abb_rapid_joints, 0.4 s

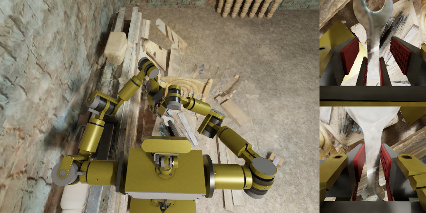R joints -28 115 -152 83 46 -111 35, 415 22 409, 14 17 -98, -79 62 0, 22. L joints -15 104 141 39 -73 -122 75, 444 57 427, -1 -3 -100, 79 -61 1, 46. Camera -151 12 1445, 52 2 -86, 3 -100 -1
T_ROB_R: MoveAbsJ [-27.7,114.7,-152.0,82.7,45.9,-111.5,34.8], vmax, fine, tool0;
T_ROB_R: g_MoveTo 22.1;
T_ROB_L: MoveAbsJ [-15.3,103.6,141.3,38.8,-73.0,-122.4,75.0], vmax, fine, tool0;
T_ROB_L: g_MoveTo 46.1;

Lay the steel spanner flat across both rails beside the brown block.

T_ROB_R: MoveAbsJ [-27.9,114.4,-152.1,83.2,45.8,-111.5,34.8], vmax, fine, tool0;
T_ROB_R: g_MoveTo 0.0;
T_ROB_L: MoveAbsJ [-14.3,103.3,141.5,39.3,-72.9,-122.0,75.0], vmax, fine, tool0;
T_ROB_L: g_MoveTo 0.0;
